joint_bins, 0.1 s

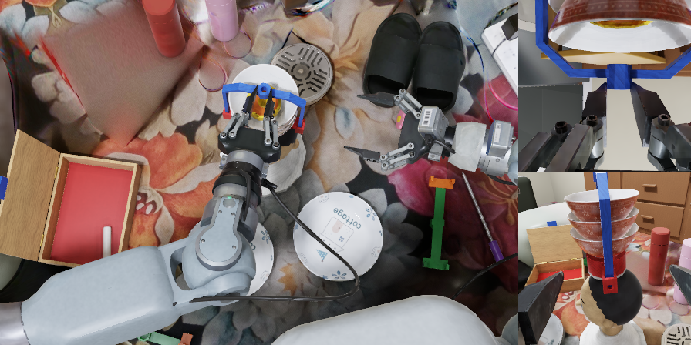R joints -37 14 -46 99 57 36 -25, 393 -160 353, 48 86 -18, 87 -49 0, 89. L joints 19 -45 57 -129 117 -7 60, 449 -23 431, 84 -41 -35, 43 90 -3, 20. Camera 118 64 1436, 21 -5 -98, -24 -97 0

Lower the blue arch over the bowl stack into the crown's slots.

128 128 128 128 128 128 128 227 128 128 128 128 128 128 128 0
